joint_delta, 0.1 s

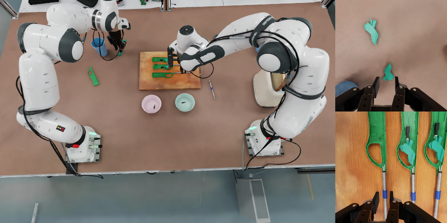R joints 38 30 9 -113 -6 142 -40, 413 -80 46, -1 0 -100, 100 1 -1, 25. L joints -25 38 7 -98 -2 126 13, 598 341 46, -14 7 -99, -50 -86 0, 34. Camera -230 25 1098, 33 0 -94, -4 -100 -1

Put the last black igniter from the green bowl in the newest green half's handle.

R501459505487502473504501 L500500500500500500500501
